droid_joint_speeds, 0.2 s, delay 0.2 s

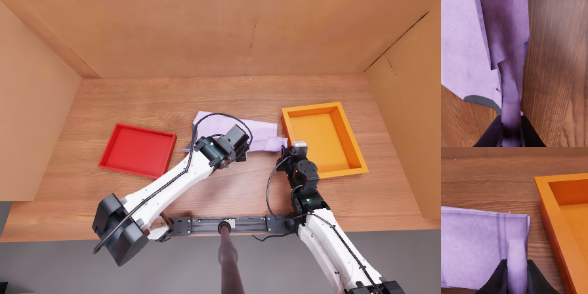R joints 8 46 8 14 6 3, 285 -233 130, 91 0 -42, 0 -100 0, 11. L joints -46 92 72 -54 -16 46, 272 34 157, 39 0 -92, -92 0 -39, 11. Camera 63 32 796, 33 -1 -94, -2 -100 0

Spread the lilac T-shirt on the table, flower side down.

[-0.01, 0.00, 0.01, -0.04, 0.00, 0.00, 1.00, -0.01, 0.00, -0.02, 0.01, 0.00, -0.01, 1.00]
